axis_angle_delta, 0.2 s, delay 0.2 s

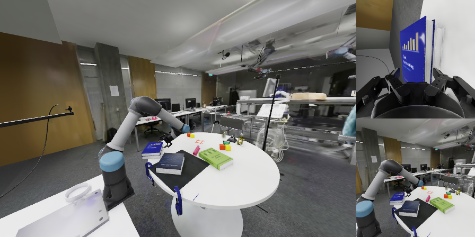R 497 250 95, -59 57 -57, 40 -40 -82, 85. Camera -93 -663 590, 67 71 -20, 72 -69 -5

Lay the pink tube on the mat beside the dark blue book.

position: 1.0 -1.0 3.0; rotation: -0.55 -0.78 -0.31 0.4; gripper: 8.5
